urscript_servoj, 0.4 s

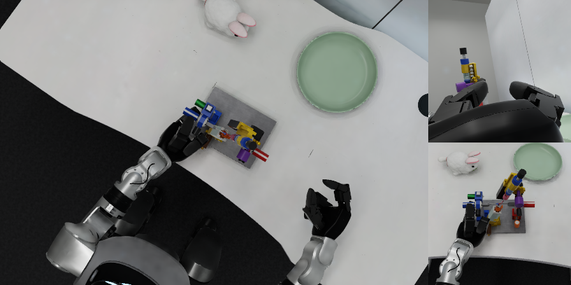R joints -9 -37 -8 13 57 20 6, 349 -224 171, 47 78 41, 88 -44 -17, 29, tips -10 56 134, -11 93 132, -47 33 64. L joints -3 1 -7 1 -85 11 26, 351 89 136, 72 -19 67, 69 4 -72, 27, tips 5 63 125, 8 99 131, 44 39 55. Camera 242 -26 1392, 6 4 -100, 50 -87 0
servoj([-0.1539, -0.6398, -0.1343, 0.2279, 0.9952, 0.3490, 0.1122]) # right
rq_move(178) # right
set_thumb([-0.010, 0.056, 0.134]) # right
set_index([-0.011, 0.093, 0.132]) # right
set_middle([-0.047, 0.033, 0.064]) # right
servoj([-0.0511, 0.0167, -0.1248, 0.0179, -1.4805, 0.1865, 0.4577]) # left
rq_move(182) # left
set_thumb([0.005, 0.063, 0.125]) # left
set_index([0.008, 0.099, 0.131]) # left
set_middle([0.044, 0.039, 0.055]) # left

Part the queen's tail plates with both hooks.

rq_move(160) # right
servoj([-0.0490, 0.0217, -0.1092, 0.0181, -1.4868, 0.1674, 0.4474]) # left
rq_move(161) # left
set_thumb([0.006, 0.063, 0.125]) # left
